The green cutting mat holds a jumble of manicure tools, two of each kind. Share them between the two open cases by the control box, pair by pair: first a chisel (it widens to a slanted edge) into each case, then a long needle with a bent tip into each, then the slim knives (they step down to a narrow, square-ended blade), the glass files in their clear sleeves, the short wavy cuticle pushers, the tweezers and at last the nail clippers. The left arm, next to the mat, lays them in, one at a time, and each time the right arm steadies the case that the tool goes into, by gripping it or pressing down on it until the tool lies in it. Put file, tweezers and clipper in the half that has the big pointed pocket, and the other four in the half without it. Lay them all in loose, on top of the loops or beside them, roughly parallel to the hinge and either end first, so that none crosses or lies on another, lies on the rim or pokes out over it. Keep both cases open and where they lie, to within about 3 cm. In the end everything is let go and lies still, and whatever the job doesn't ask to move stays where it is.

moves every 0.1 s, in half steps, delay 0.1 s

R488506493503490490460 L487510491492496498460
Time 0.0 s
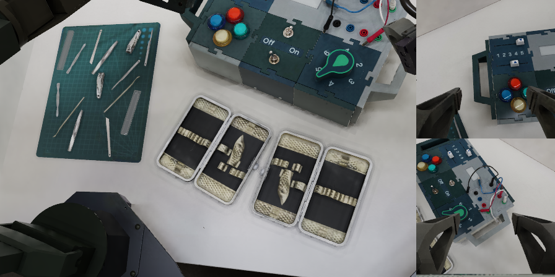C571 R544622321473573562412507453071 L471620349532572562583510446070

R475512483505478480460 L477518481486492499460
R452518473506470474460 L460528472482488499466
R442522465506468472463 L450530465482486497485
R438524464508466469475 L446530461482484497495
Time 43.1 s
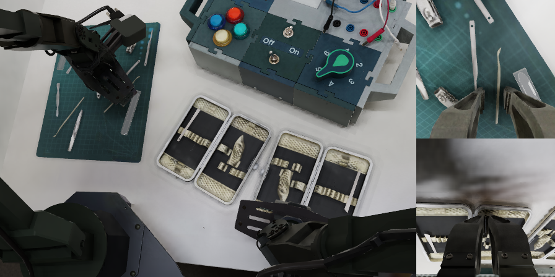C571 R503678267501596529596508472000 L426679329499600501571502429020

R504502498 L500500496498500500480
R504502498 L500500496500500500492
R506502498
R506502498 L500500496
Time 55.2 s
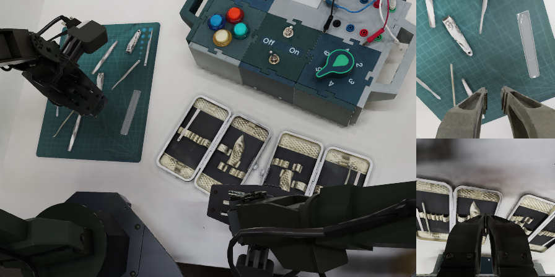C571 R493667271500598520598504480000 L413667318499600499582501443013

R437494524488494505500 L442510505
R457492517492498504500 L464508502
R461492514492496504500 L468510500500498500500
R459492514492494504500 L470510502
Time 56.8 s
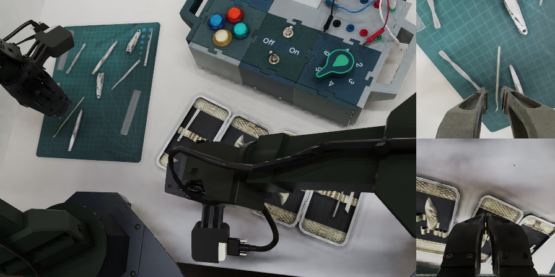C571 R479670277498600505599503490000 L399672320500600499581500441013

R486488505 L498504496
R488490505 L498504496
R488490505 L496506494
R488488505 L498504496
R490490505
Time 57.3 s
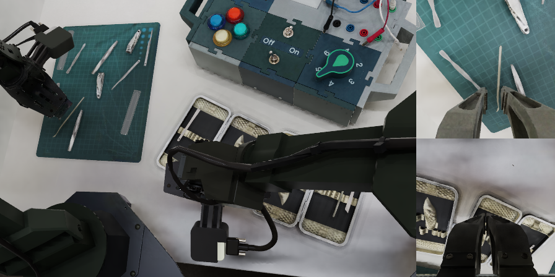C571 R478670277497600505599503490000 L398672320499600499581500441013

R494492502
R496494500
R496494500
R496494500
R498496500
R498496500
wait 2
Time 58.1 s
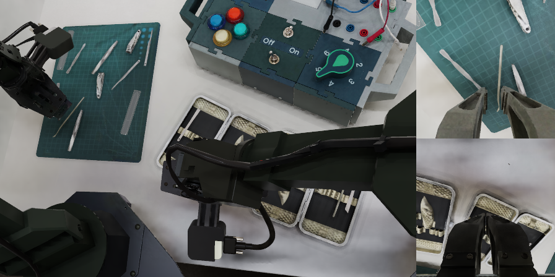C571 R477670277496600505599504490000 L398673320499600499581500441013

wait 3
L502504498
L504510494
L504512494
L504514492
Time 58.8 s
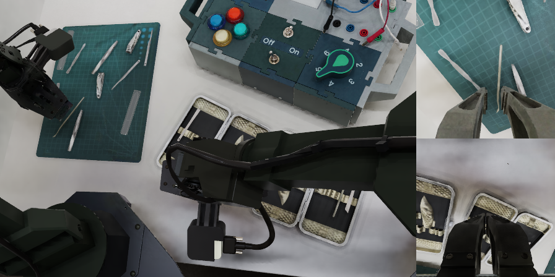C571 R477669278496600505599505490000 L398673320499600500581500441013

L506516492
L506514492500502498500
L506514492
L505516490
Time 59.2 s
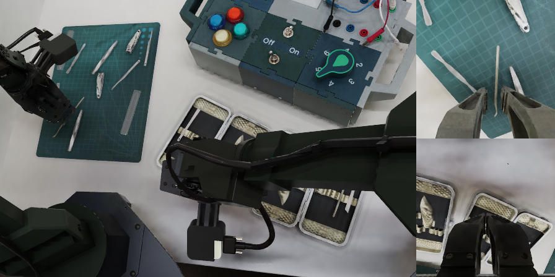C571 R477669278496600505599505490000 L399676319500600500580500440013

L503514490
L504514492
L503516490
L504514492
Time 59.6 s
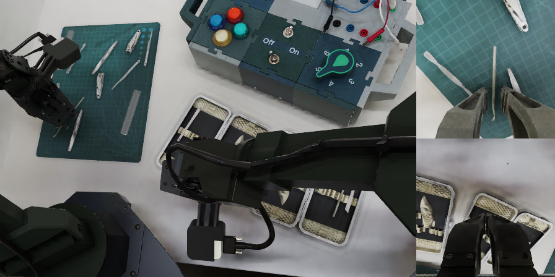C571 R477669278496600505599505490000 L399678318500600500580500440013

L503514490
L500500500
hold
hold
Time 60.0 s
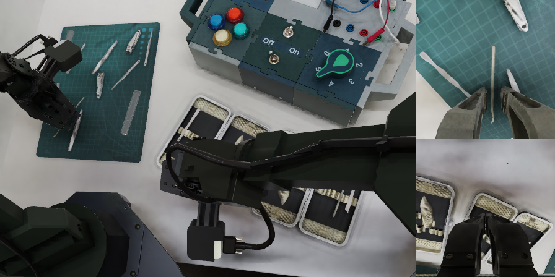C571 R477669278496600505599505490000 L399679317500600500580500440013

hold
L500500500500500500486
L500500498500500500486
hold
hold
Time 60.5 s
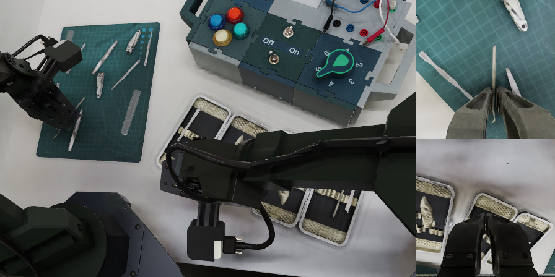C571 R477669278496600505599505490000 L399679317500600500580500440003

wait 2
L502480500
L500460500
L500442502
L498434504
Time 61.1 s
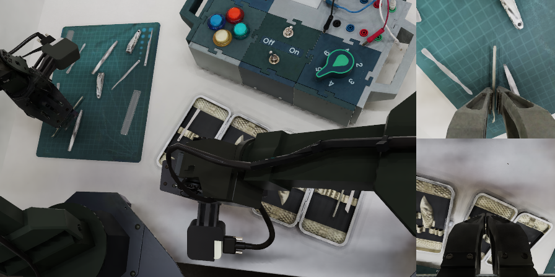C571 R477669278496600505599505490000 L400675317500600500580499440003

L498454502
L498476502
L498490504
L498492504
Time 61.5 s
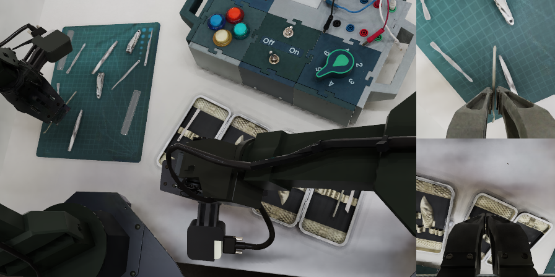C571 R477669278496600505599505490000 L400669317501600499580499440003

L498492504
L498494504
L498498504
L500500502
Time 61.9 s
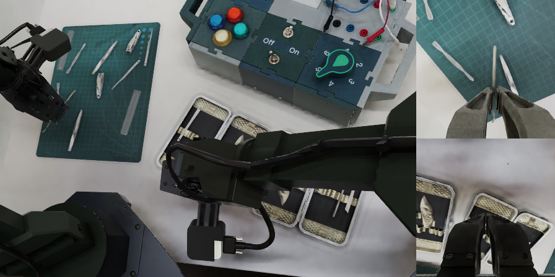C571 R477669278496600505599505490000 L400668317500600500580500440003

hold
R500512500 L518498499
R500526500 L536498496
R500536502 L560498491498500500498
R504544500 L577500488
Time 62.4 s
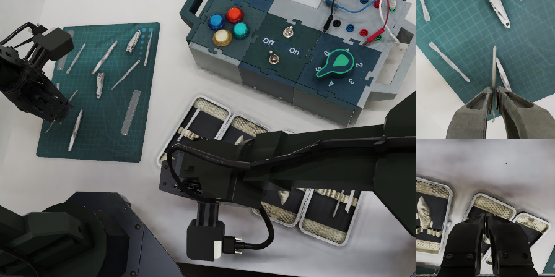C571 R476670278495600506599506491000 L403668316500600500582500442003

R506542500 L583502487498502502498
R506538502 L583502485
R506534502 L583502485
R506534500 L583502485498504500498
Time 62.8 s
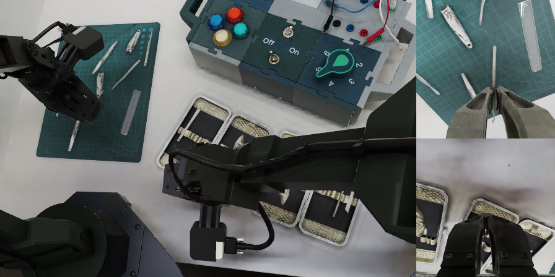C571 R476675278494600506599506491000 L416668315499600499582500443003

R508528500 L583502483496502500498
R512526497 L581502483
R512522497 L581502481
R514522495 L581502481496504502498
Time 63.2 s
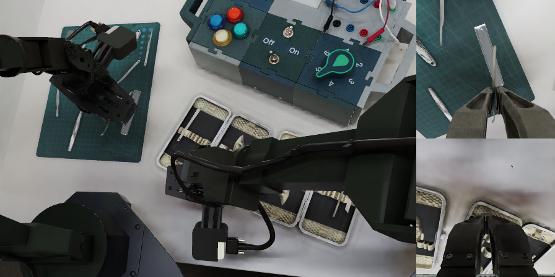C571 R476678278494600506599506491000 L431668313499600498583500444003

R514518497 L581502481
R510516497 L581502481496504502498
R510514497 L577502486
R510514497 L572504490498502502498
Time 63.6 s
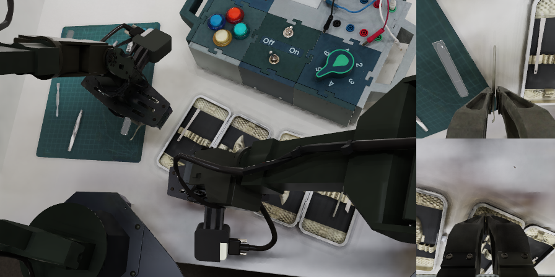C571 R476678277494600506599506491000 L445668310498600496583500444003

R510514499 L564508492
R508514498 L560512493
R510514497 L538512496
R508512498 L534514498498502500498
